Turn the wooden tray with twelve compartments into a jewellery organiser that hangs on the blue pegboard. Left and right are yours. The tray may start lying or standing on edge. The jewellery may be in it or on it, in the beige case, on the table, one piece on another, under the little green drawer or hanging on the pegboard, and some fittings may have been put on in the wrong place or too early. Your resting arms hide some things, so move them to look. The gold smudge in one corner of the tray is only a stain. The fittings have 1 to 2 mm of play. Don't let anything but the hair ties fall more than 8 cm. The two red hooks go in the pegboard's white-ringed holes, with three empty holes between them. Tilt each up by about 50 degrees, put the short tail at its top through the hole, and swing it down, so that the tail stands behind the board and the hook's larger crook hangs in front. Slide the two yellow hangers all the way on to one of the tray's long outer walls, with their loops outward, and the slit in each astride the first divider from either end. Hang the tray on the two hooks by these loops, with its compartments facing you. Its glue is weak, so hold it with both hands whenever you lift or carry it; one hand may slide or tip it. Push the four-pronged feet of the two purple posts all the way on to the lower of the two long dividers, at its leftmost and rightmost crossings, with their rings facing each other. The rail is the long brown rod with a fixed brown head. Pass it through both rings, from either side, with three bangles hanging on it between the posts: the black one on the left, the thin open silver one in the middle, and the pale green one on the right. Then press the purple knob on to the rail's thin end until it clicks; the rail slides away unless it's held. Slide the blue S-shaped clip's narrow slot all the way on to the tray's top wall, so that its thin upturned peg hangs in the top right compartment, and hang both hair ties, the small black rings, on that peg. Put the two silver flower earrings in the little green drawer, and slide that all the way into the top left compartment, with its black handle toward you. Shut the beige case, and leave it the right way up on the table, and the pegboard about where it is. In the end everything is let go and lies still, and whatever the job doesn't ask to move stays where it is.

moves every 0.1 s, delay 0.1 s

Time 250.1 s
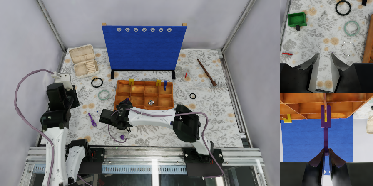C560 R487711357506570571400500508008 L423690353485559580599502517023

R501501503
R501503505499499500493
R501503506
R501503507499498500493
R500502507499497501493
R499500505
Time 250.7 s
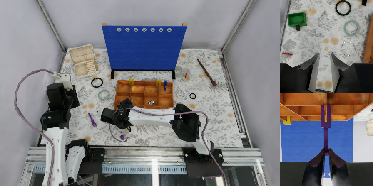C560 R488714358506571570400502506008 L423690353485559580599502517023

R498496503
R498494502
R499494501
R500494501
R500494501
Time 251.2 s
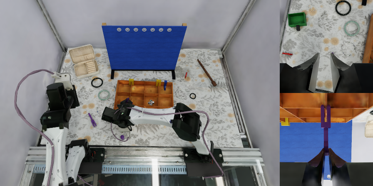C560 R488714359505571570400502505008 L423690353485559580599502517023

R500493501
R500493501
R500493501
R500493501
R500493501
R500494501
R500495501
R500497500
hold
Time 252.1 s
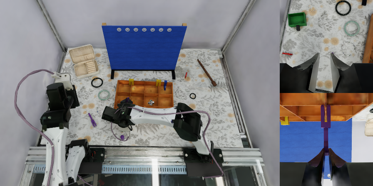C560 R488713359504571570400500505008 L423690353485559580599502517023

hold
hold
R500500501
R500501502
R500501502
R500501502
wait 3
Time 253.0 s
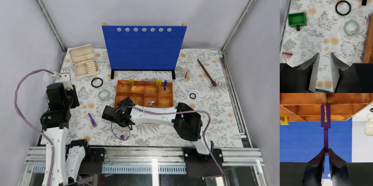C560 R488713360503571570400500505008 L423690353485559580599502517023

R501503502
R501505505
R501505506
R500505507
R499506507
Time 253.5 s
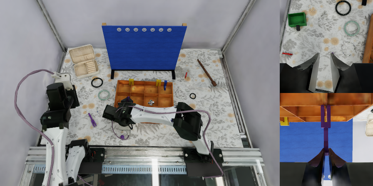C560 R489714362504571570400500505008 L423690353485559580599502517023

R499507506
R499509503
R498511501
R498513499
R499515499
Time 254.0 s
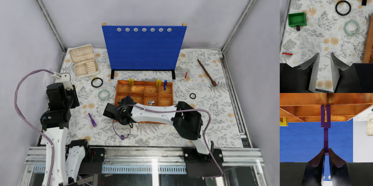C560 R488714363503571571400499505008 L423690353485559580599502517023

R499518498
R499521498
R499521497
R499522497498500497493
R498523496497500497493
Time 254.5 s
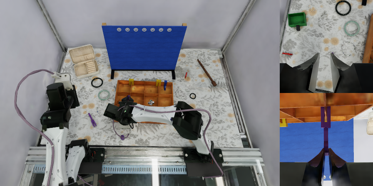C560 R489715364502570572400497505008 L423690353485559580599502517023

R498523496497500497493
R498526496497500497493
R498529496497500497493
R498529496498500497493
R498530496498500497493
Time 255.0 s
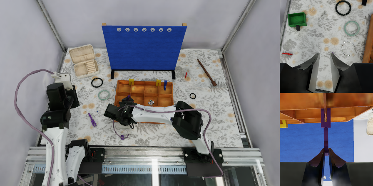C560 R489716364502570572400497505008 L423690353485559580599502517023

R498531496497500497493
R498528497497500496493
R498529497498500496493
R498530497498500496493
R499529496498500497493
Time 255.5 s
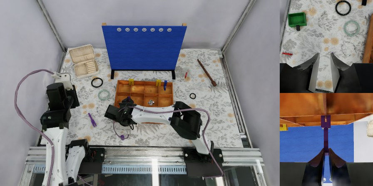C560 R489719364502570571400497505008 L423690353485559580599502517023

R499525497498500497493
R499522497498500497493
R499520497498500497493
R499520497498500497493
R499520497498500497493
R499520496498500497493
R499520496498500497493
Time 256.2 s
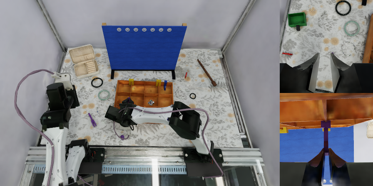C560 R489721364502570571400497505008 L423690353485559580599502517023

R499518497498500497493
R499517497498500497493
R499517497498500497493
R499517497498500497493
R499517497498500497493
R499517497498500497493
R500509498499500498493
R501500500499500500493
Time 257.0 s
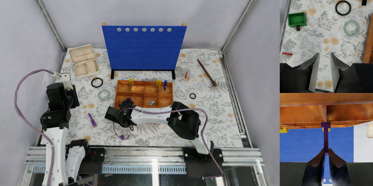C560 R488722364503568573400498505008 L423690353485559580599502517023

R501484500
R501467499
R500455496
R500445495498500500493
R501445493498500500493
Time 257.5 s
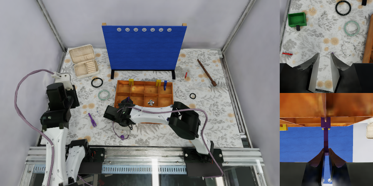C560 R488717364504571571400501505008 L423690353485559580599502517023

R503448493
R504460493
R507470494
R506480494
R503484495
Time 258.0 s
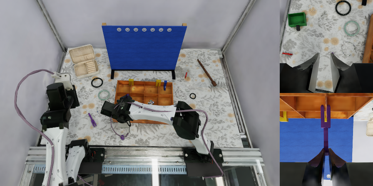C560 R488711363506572569400504505008 L423690353485559580599502517023

R502487496502500504494
R502489496502500503494
R501491497502500504494
R499490497502500505494
R499492497502500505494
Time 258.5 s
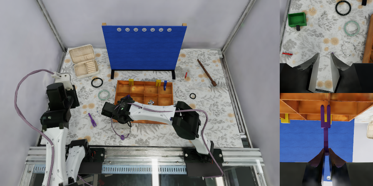C560 R489713363507573568400504505008 L423690353485559580599502517023

R499491497502500504494
R499488498502500504494
R498486498502500504494
R499486498502500504494
R499486497502500504494
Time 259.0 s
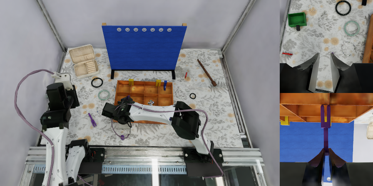C560 R489714363506573568400504505008 L423690353485559580599502517023

R499486497502500504494
R500486497502500503494
R500486497502500503494
R500486497502500503494
R500486497502500503494
R500486497502500503494
R500486497502500503494
R500486498502500503494
R501487499502500503494
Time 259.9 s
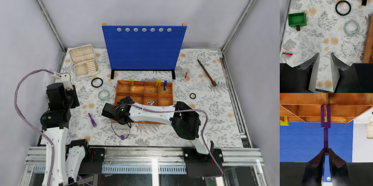C560 R488713362505573569400503505008 L423690353485559580599502517023

R502489500
R502492501
R501494501
R500494501
R500494501
R500494501
R500494501
R500494501
R500494501
R500494501
R500495501
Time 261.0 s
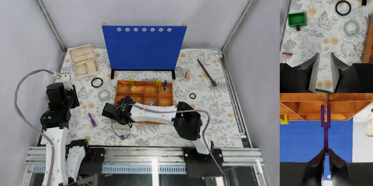C560 R488712362504572569400501505008 L423690353485559580599502517023

R500496501
R500498501
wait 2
R500502501
R500505500
R499507500
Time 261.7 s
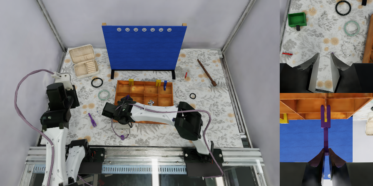C560 R488711362503572569400500505008 L423690353485559580599502517023

R500507500
R500505500
R501504501
R502505501
R502505501
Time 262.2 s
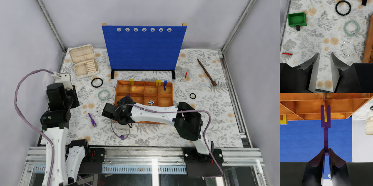C560 R488711362503572570400499505008 L423690353485559580599502517023

R502505501
R501504501
R501504501
R501504501
R501504501
R501504500
R501504500
R501504500
R501504500
R501504500
R501504500
R501504500
R501504500
R500504500
R500503500
R500503500
R500503500
R500503500
R500503500
R500503500
R500505500
R500507500
R499506500
R499505501
R498503501
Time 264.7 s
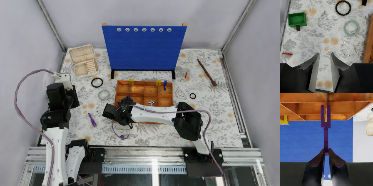C560 R488712362504571570400500505008 L423690353486559580599502517023

R499503501
R499503500
R499503500
R499504500
R499503500
R499504500
R499503501
R499503500
R499504500
R499503500
R499503500
R499504500
R499504500
R499504501
R499503501
R499503500
R499504500
R499503500
R499504500
R499504500
R499504500
R499504500
R499507500
R499509501
R499511501
R499512501
R499513501
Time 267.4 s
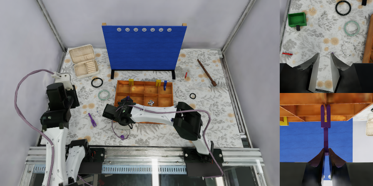C560 R488714362503571570400500505008 L423690353486559580599502517023

R499511501
R499514501
R499517501
R499518502
R499521502
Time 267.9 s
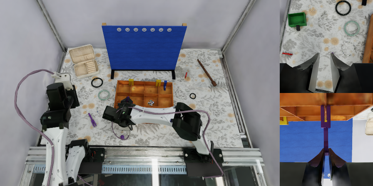C560 R488714362503569573400500505008 L423690353486559580599502517023

R499524501497500500494
R499526500496500499494
R499528499495499499494
R500531499493499498494
R500533498493499498494
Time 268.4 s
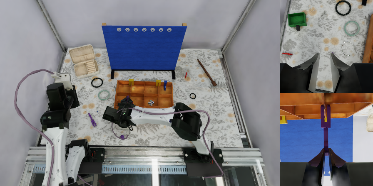C560 R488714363503565576400497506008 L423690353486559580599502517023

R500500500500500500494
R500500500
hold
R500502500
R500496499
R500489499
R500483485496499499494
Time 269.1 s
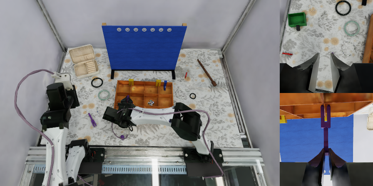C560 R488714363503565576400497506008 L423690353486559580599502517023

R499478472494499499494
R498474463492498499494
R499474460491498500494
R503477467491499500494
R507480474492501500494
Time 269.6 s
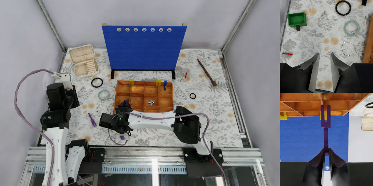C560 R485709352503568573400501503008 L423690353486559580599502517023

R507482484493501500494
R506484490495501501494
R505492501496501502494
R504497508496501502494
R504498508496500502494
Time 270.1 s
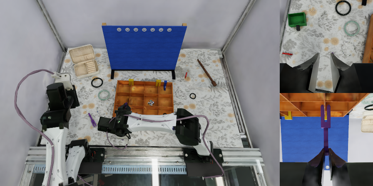C560 R486707349504570572400502504008 L423690353486559580599502517023

R504501510496500502494
R503503512497500502494
R502502512497499502494
R501501511497499502494
R500500508497498502494
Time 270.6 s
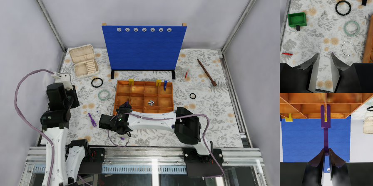C560 R487710352505570571400502505008 L423690353486559580599502517023

R500499508497498502494
R500500508497498502494
R501500509497499502494
R501498508497499502494
R500497506497499502494
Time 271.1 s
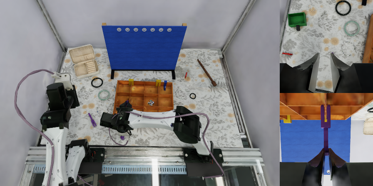C560 R487712354505570571400501505008 L423690353486559580599502517023

R500497503497499501493
R501497502496499501493
R501497502496499501493
R501497502496499501493
R501496502497499501493
R501496502497499501493
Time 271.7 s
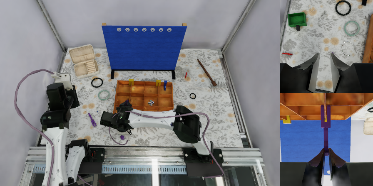C560 R487712355504570571400501505008 L423690353486559580599502517023

R501496502497499501493
R501496503497499501493
R501496502497499501493
R501496502497499501493
R501495501
R501495501
R501495501
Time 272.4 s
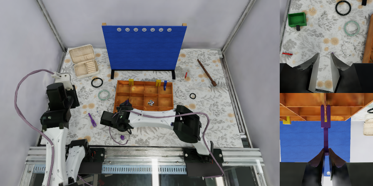C560 R487712355504571570400501505008 L423690353486559580599502517023

R501495502
R501495502
R501494502
R501495502
R501495501
R501495501
R501494501
R501494501
R501494501
R501495501
R501495501
R501494501
R501494501
R501494501
